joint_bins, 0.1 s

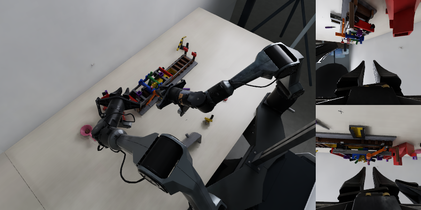R joints 59 126 -83 -80 49 -66, 406 42 128, 87 -1 -49, 1 100 -2, 20. L joints 8 121 -74 -93 59 -55, 488 166 181, 51 -81 -30, 84 54 -4, 23. Camera 103 413 797, 34 -40 -85, -76 -65 0

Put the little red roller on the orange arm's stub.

128 128 128 128 128 128 53 128 128 128 128 128 128 60
